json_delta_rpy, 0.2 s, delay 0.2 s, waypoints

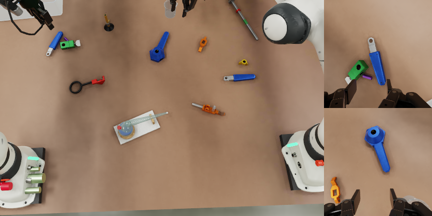R 591 -102 112, -34 15 -93, 67 74 -13, 56. L 568 454 103, -17 -16 -97, 62 75 -23, 56. Camera -185 -6 1067, 34 0 -94, -5 -100 -2

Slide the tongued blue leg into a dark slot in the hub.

{"right": {"position": {"x": -18.4, "y": 31.0, "z": -30.0}, "rotation": {"roll": 5.9, "pitch": -0.3, "yaw": 11.5}}, "left": {"position": {"x": 11.6, "y": -8.6, "z": -28.0}, "rotation": {"roll": 3.0, "pitch": 1.8, "yaw": 12.1}}}
